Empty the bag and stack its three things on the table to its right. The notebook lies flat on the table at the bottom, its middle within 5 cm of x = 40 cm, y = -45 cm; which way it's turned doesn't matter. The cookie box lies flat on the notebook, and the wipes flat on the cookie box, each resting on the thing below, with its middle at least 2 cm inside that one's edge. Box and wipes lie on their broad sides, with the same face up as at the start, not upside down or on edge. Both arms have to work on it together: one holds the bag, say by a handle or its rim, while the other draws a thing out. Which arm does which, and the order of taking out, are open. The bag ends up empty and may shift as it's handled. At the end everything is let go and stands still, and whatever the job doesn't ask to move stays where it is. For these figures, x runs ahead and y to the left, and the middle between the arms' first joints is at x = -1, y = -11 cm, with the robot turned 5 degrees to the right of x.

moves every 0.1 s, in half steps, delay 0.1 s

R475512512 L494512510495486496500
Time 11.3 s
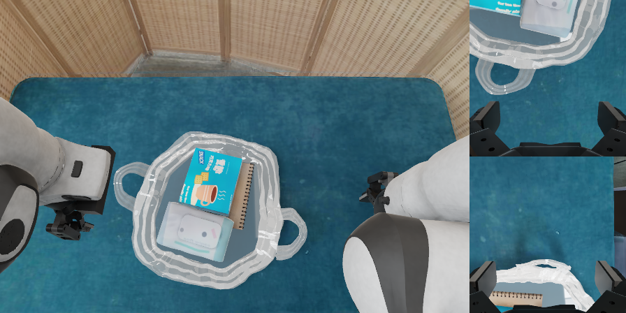C569 R562639269500600498491498400085e554552153 L440639280500600498494498400085e430552164

R450522526500502500500 L489526518491472492500
R450522526 L489526518491472492500
R434534533 L485534527488466491495
R425540538499504503500 L485538534485460490495
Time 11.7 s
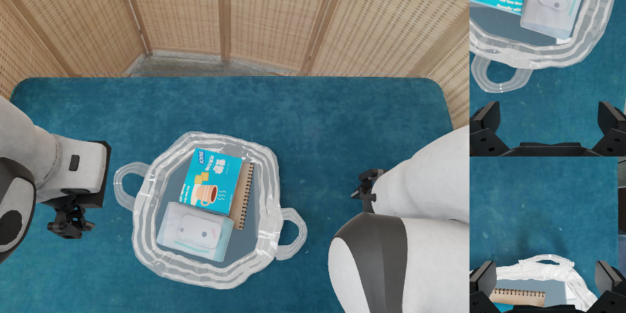C569 R558640271502600498491499400085e554551155 L439641280503600495502495400084e431551166

R440534532 L490532531488466491500
R433536536499506503500 L489536536487464489500
R427536542499506503500 L488538539487458489500
R439528535499504503500 L489530534489466493500
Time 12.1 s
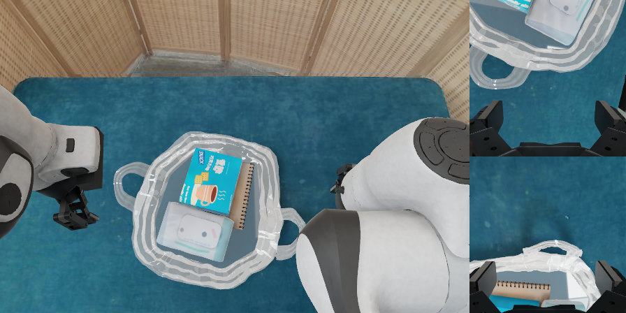C569 R550645275502600499490499400085e554549160 L437646283508599490518489402080e432548174

R431532537498504504483 L488534535488464491495
R424536541498506504483 L486538536487460489495
R439530535498506504486 L488532532490466490500
R430536538498506504500 L485536534488462491500
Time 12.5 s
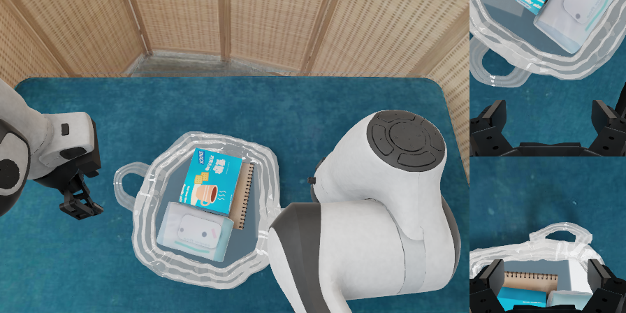C569 R541649280502600500489500401068e553547167 L435650287515598486535481408075e432546184

R424538541498506504500 L484540537485458490500
R437532536498504504500 L488532532489466493500
R430536538498504504500 L488536535488464491500
R423540542498506504500 L487540537487458489500
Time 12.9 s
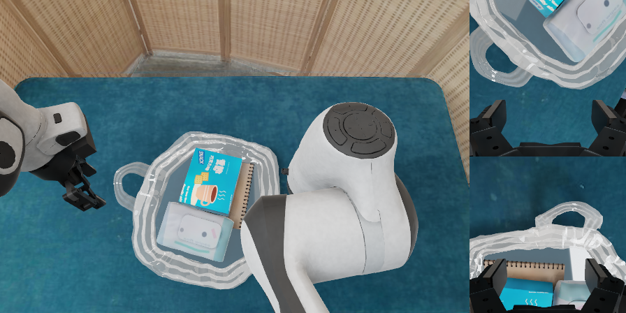C569 R534652284502600500488500401068e553545174 L433654290521596483547475415075e431545191

R436532534498506504500 L488532532489466493500
R429536536498504504500 L485536534488464491493
R423540539498504504500 L484540537485460490493
R436532534498504504500 L488532532489466493500
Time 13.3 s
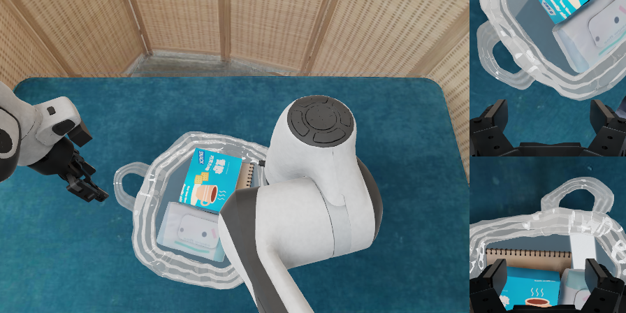C569 R524656289502600500487500401068e551545183 L432659293530594482560466428068e430544199

R431538537498504504500 L483538535487464494500
R425540543499506503500 L482542538486458492500
R441534534 L486532531489466493500
R434538538 L484538532488464491495
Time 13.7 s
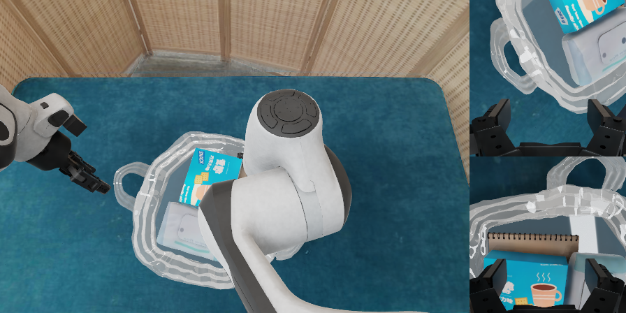C569 R516660292500600500485500401068e550544190 L430662296536591481569461439068e429545206

R430542542 L483540535485458490495
R445534536 L486534531489466493500
R440536536499504498500 L484536532487466494500
R443536537 L486534531487468494500
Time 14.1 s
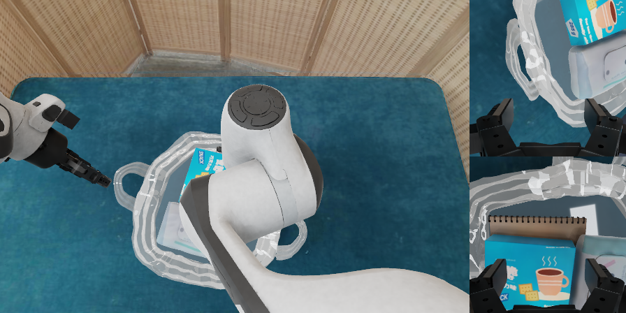C569 R508663296500600500484500401068e549545199 L428667299543589483576454453063e428546213

R443536537 L486534531489466493500
R455530530 L489526525493474495500
R460528527 L488524523494478497500
R466524524 L491522521494480497500
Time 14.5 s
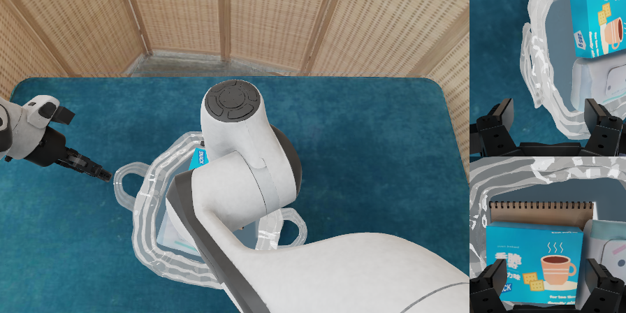C569 R501667300500600499483499401068e548547207 L427671302548586484579449466063e427547218

R469522522 L491520521494480497500
R471522521502502499500 L490520519494482497500
R471520519 L489518518495482499500
R473520518 L491518517495484499500
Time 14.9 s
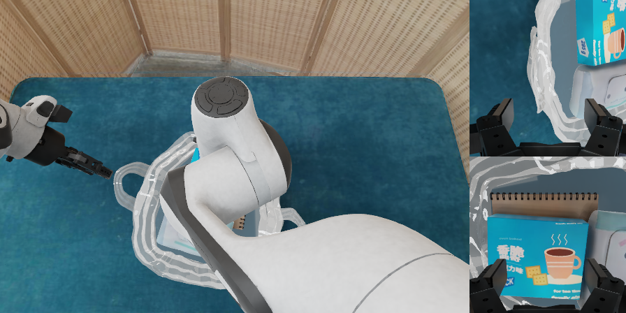C569 R498668302500600499483499402068e547548210 L426672303551585485580447472063e426548221

R475520517 L493516516495484499500
R475520517 L493516516495484499500
R478518515 L492514514496488498500
R484516512 L494512513497490499500
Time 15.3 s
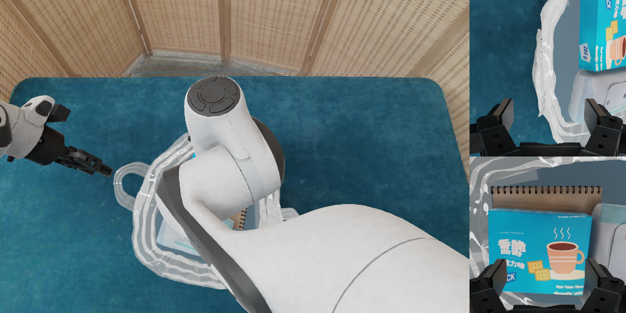C569 R495670303500600499482499402068e547549213 L426673305552584486581446478063e426548223

R488514511 L494510510497492499500
R492512509 L496510509498494501500
R492510509 L496508509500494500500
R492510507 L496508509500494500500
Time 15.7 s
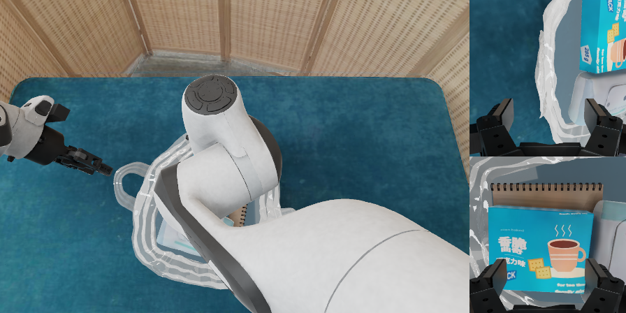C569 R495670304500600499482499402068e546549214 L425674305553584487581446479063e425548224

R492510507 L497508506
R495508503 L496506505
R497504502 L498504504
L499500503
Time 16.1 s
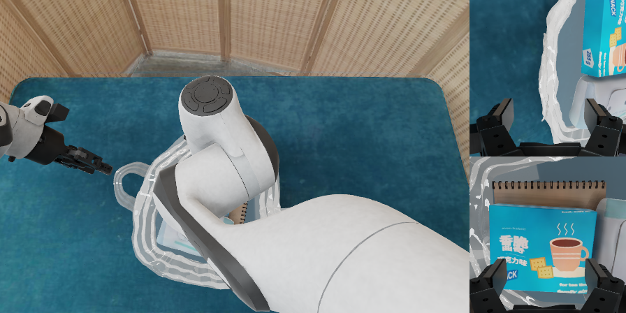C569 R494671304500600500482500402068e546550215 L425675306553584488582446481063e425549224

hold
hold
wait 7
R479516503 L509514495
R455534505 L518528495
